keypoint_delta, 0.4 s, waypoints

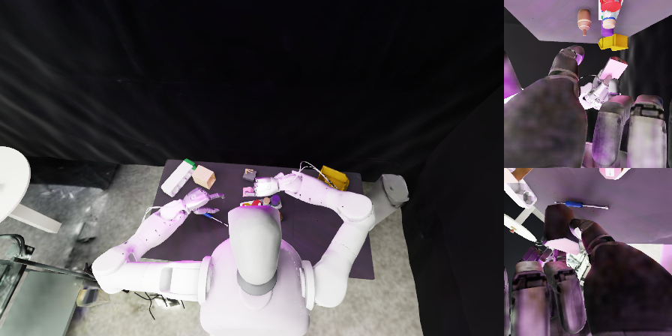R -21 1141 517, -61 74 26, 79 61 12, 19, tips -42 -81 196, -42 -109 197, -25 -78 97, -4 -80 91, 14 -84 82. L -172 1154 467, 68 72 15, 40 -54 74, 56, tips -49 70 195, -48 138 196, -22 83 95, -3 85 90, 15 90 78. Camera 1357, -1 87 50, 100 1 0

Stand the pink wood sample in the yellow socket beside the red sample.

R500500500514511502486489498i500500500r500500500l500500500 L486522536507480513551455476t500501500i500499500
